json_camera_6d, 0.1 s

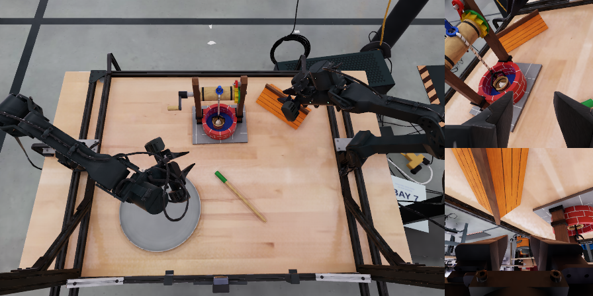R 207 -176 942, -62 -14 77, -57 76 -32, 33. L -96 33 772, 68 -38 63, 43 90 9, 33. Camera 933, 2 -36 -93
{"right": {"position": [0.207, -0.176, 0.942], "rotation": [0.539, 0.634, 0.555, -0.567, 0.760, -0.317], "gripper": 0.033}, "left": {"position": [-0.096, 0.033, 0.772], "rotation": [0.597, -0.211, -0.774, 0.430, 0.899, 0.086], "gripper": 0.033}}

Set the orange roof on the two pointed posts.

{"right": {"position": [0.249, -0.174, 0.976], "rotation": [0.505, 0.648, 0.570, -0.609, 0.736, -0.296], "gripper": 0.034}, "left": {"position": [-0.096, 0.033, 0.772], "rotation": [0.598, -0.211, -0.773, 0.430, 0.899, 0.086], "gripper": 0.034}}
